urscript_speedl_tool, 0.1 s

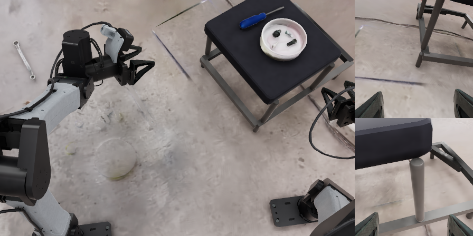R 394 717 357, -34 35 87, 94 9 33, 64. L -95 729 459, 81 33 47, 56 -23 -80, 65. Camera 883, -1 93 36, 100 1 0

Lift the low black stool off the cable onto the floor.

speedl(in_tool([-0.041, 0.021, 0.016, 0.06, 0.29, -0.07]), a=5) # right
rq_move(88) # right
speedl(in_tool([-0.008, -0.027, 0.135, -0.39, 0.25, 0.25]), a=5) # left
rq_move(89) # left
